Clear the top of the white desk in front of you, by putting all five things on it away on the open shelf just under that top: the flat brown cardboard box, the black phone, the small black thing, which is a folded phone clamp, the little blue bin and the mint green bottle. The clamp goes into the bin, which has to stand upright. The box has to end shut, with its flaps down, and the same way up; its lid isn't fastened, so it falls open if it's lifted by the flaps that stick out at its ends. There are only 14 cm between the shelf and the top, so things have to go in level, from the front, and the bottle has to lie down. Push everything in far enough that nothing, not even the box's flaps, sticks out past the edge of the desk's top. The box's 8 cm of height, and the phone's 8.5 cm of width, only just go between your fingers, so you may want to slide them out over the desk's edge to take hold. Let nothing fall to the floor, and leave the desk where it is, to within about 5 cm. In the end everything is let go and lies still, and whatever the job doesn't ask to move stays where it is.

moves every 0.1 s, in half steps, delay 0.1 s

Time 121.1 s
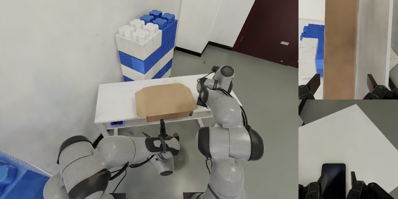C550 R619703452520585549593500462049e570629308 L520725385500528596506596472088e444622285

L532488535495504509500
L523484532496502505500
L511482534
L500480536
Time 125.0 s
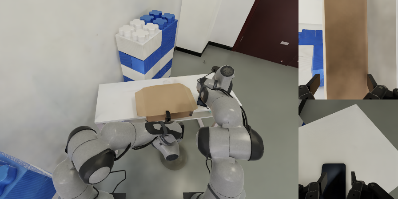C550 R619703452520585549593500462049e570629308 L528724400502532595502595468088e444627298

L508528513500498506500
L508528513
L509526512
L509522512
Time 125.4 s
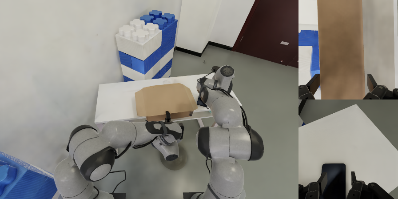C550 R619703452520585549593500462049e570629308 L528726401502533594501595467088e444628300

L509518512
L509518510
L509518510
L509518510
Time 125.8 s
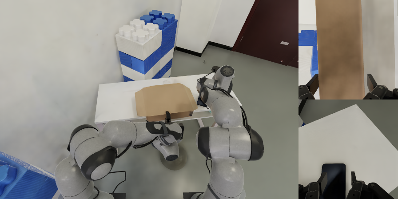C550 R619703452520585549593500462049e570629308 L528727401501532595501595468088e445628301

L508518507
L505518504
L502518501
L500518500
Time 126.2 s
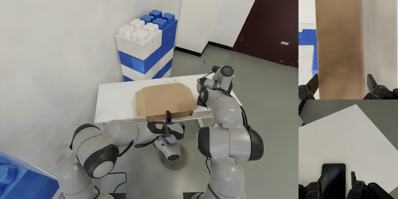C550 R619703452520585549593500462049e570629308 L529727402500530595501595470088e446629303

L501518498
L501518498
L501516504510500502500
L499516508525500501500
L500514513538500501500
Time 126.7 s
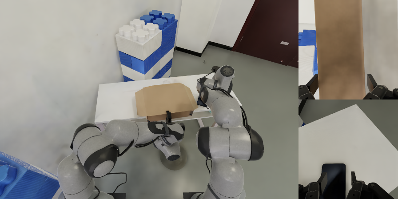C550 R619703452520585549593500462049e570629308 L529727403500528596499596472088e447630304

L500514513543500499500
L499514508539500497500
L499516504531500496500
L498512499518500496500
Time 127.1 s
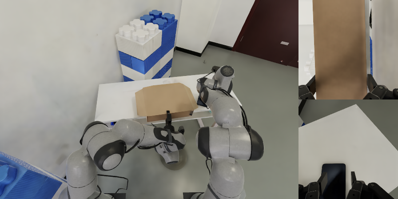C550 R619703452520585549593500462049e570629308 L529726406499505600498600495088e451636310

L497508497508500496500
L498502499
L497492503
L498494510
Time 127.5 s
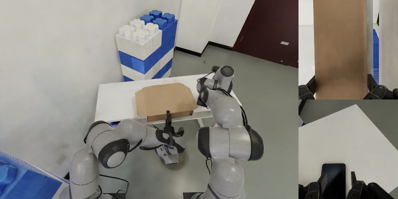C550 R619703452520585549593500462049e570629308 L529726407499499600498600501088e454638312

L497494520
L498494523
L499494521
L499494515497502497460
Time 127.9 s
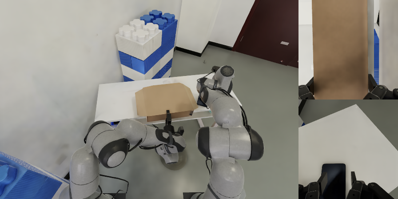C550 R619703452520585549593500462049e570629308 L529726408499499600498600501088e454639312

L499494508497502497460
L498498506497502497460
L497498503497502497460
L497498503497502497460
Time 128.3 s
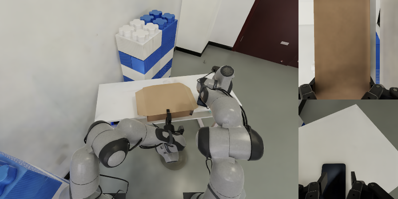C550 R619703452520585549593500462049e570629308 L530725409499498600498600502082e454639313

L497498503497502497460
L497498503
L495498502
L495498502
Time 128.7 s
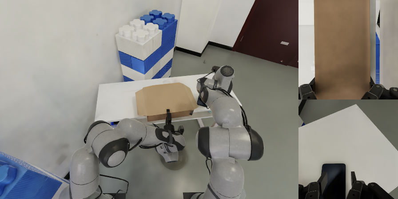C550 R619703452520585549593500462049e570629308 L530725409500499600499600501082e453639313

L494498500
L494500498
L495500496
L495494496
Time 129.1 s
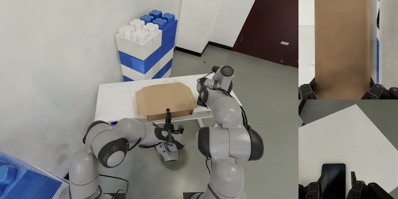C550 R619703452520585549593500462049e570629308 L530725410500500600499600500082e453638312

L495490496
L495470496
L496450494
L496452494
L495456492
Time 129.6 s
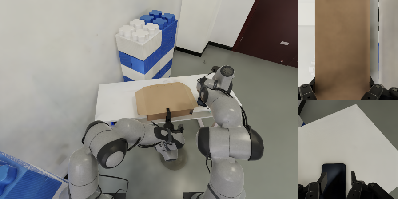C550 R619703452520585549593500462049e570629308 L530724411501502600500600498082e452637311

L495462490
L497466490506496502490
L497468490508496503490
L497468490508496503490
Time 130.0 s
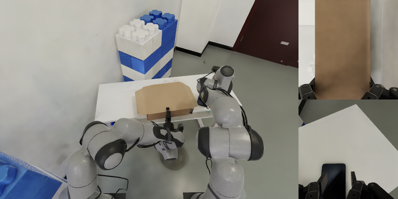C550 R619703452520585549593500462049e570629308 L529723411501503600501600497082e451636310

L498468493508496503490
L498470495508498503490
L497472497507498505490
L498480499507498505490
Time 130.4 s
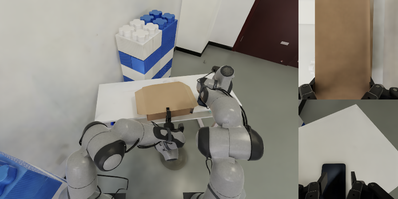C550 R619703452520585549593500462049e570629308 L529721410500502600502600498082e451635309

L497488501505498504490
L499496502
hold
L504502501
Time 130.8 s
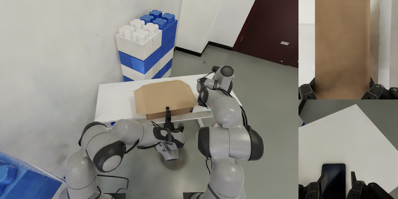C550 R619703452520585549593500462049e570629308 L529718409499500600501600500082e451634308

L504504501
L504504501
L501504473
L499504444500502500490
L495502415
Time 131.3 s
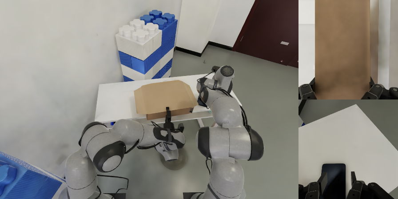C550 R619703452520585549593500462049e570629308 L529719409499500600500600500082e451634308

L490496399
L486490391503504499490
L484484415503504497490
L481484417504504495490
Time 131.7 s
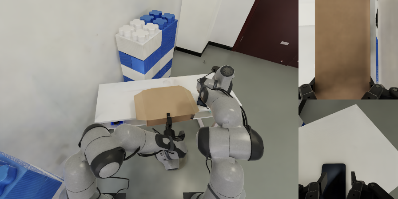C550 R619703452520585549593500462049e570629308 L529721395500501600497600499082e452632303

L479484416502504494490
L478486407502502494490
L484486422502502494490
L487484419505504493490
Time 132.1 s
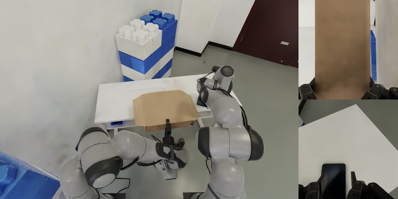C550 R619703452520585549593500462049e570629308 L527721383501501600497600499082e452628296

L486484414505504493490
L485486407503502492490
L488486421502502494490
L489484419502504494490
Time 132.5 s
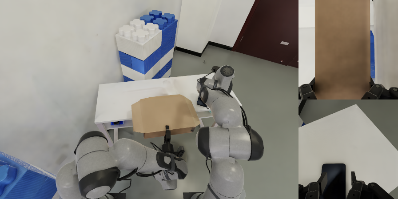C550 R619703452520585549593500462049e570629308 L525721371502501600497600499082e452626290

L488484415505504493490
L487484408505504493490
L490484422505504493490
L491486418503504492490
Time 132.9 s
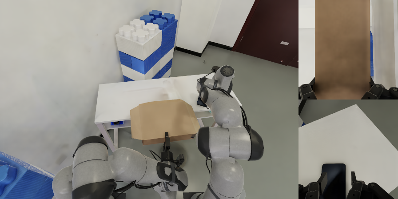C550 R619703452520585549593500462049e570629308 L523721360503500600497600500082e451624283

L490484416503504492490
L489486407503502492490
L493486425503504492490
L495500426505504493490
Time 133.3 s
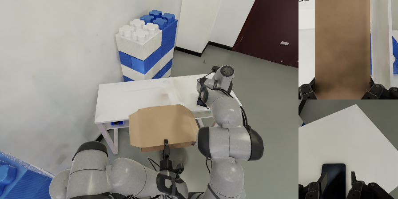C550 R619703452520585549593500462049e570629308 L522721348503501600497600500082e451623278

L494518428504504495490
L494520445502502494490
L500552458
L505576474498500493490
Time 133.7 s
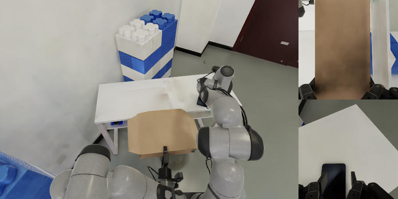C550 R619703452520585549593500462049e570629308 L520722338505498600497600502082e453623276

L505582485498498495490
L511600493496500494490
L518610498496500494490
L521602501496500494490
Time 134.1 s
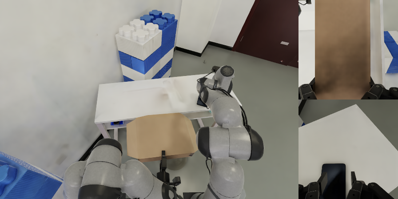C550 R619703452520585549593500462049e570629308 L518731336505497600497600503082e461629285

L522608499496500494490
L522610497498500495490
L522602497498502493490
L520602509
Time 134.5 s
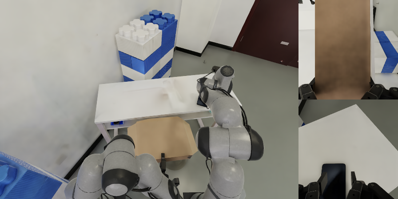C550 R619703452520585549593500462049e570629308 L518744336505499600497600501082e472638294

L517604523
L515578523
L511558546
L510540565
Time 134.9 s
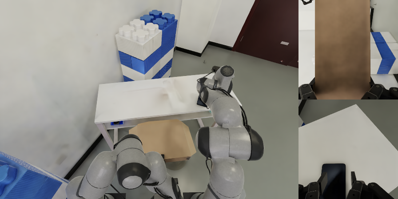C550 R619703452520585549593500462049e570629308 L518756339505500600497600501082e479648300

L510528567
L507522579
L503524586
L503524592494500498490
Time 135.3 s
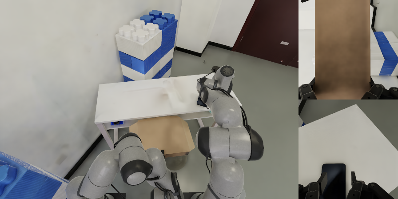C550 R619703452520585549593500462049e570629308 L519758347505497600498600504082e480650302

L500522600494500498490
L501518603494502500490
L503514599494502500490
L504510599494504500490
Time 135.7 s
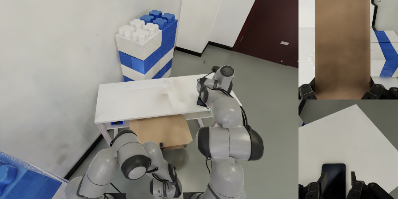C550 R619703452520585549593500462049e570629308 L517760362504496600499600504082e477651307

L504508599494504500490
L505510598494504500490
L503510599496504501490
L502512601495502502490
